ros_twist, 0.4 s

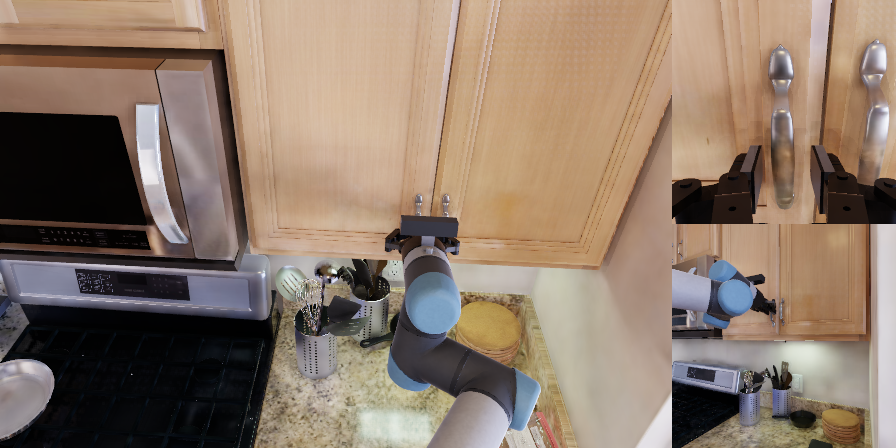R 676 -102 602, 96 0 -27, 0 -100 0, 29. Camera -120 -1 1214, 79 6 -60, 7 -100 0

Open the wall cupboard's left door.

twist: {linear: {x: 0.002, y: 0.000, z: 0.001}, angular: {x: 0.00, y: 0.01, z: 0.00}}
gripper: {position: 0.011}
